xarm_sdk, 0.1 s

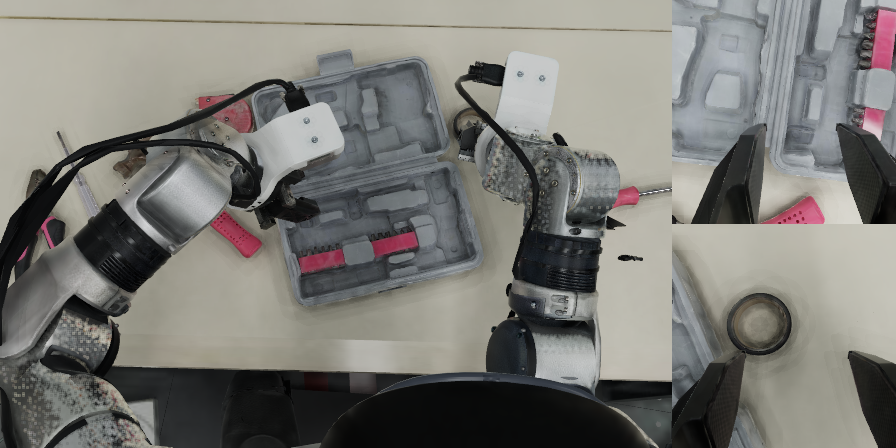R 372 -100 41, 51 -6 -86, -15 -99 -2, 55. L 294 91 65, 17 -46 -87, -89 -45 7, 38. Camera 76 46 728, 27 2 -96, 7 -100 0
right.set_servo_cartesian([372.0, -99.7, 41.4, -179.0, -30.9, -8.9])
right.set_gripper_position(578)
left.set_servo_cartesian([293.8, 90.8, 65.1, 175.7, -29.0, -61.2])
left.set_gripper_position(399)

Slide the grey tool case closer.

right.set_servo_cartesian([386.6, -89.3, 43.6, -180.3, -30.0, -10.6])
right.set_gripper_position(569)
left.set_servo_cartesian([304.8, 84.6, 63.6, 178.2, -25.3, -65.5])
left.set_gripper_position(396)
